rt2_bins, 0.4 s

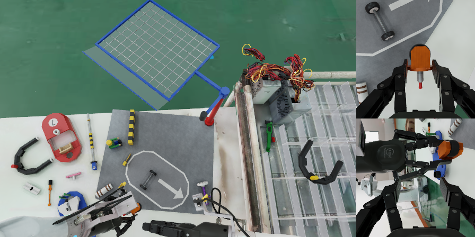R 366 81 186, 10 95 -28, 2 -28 -96, 60. L 402 149 109, 10 -38 -92, -86 -49 11, 38. Camera 447 23 918, 34 -3 -94, 3 -100 4

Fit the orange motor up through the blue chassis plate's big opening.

0 128 129 127 128 128 127 101 111 128 153 105 109 97 255
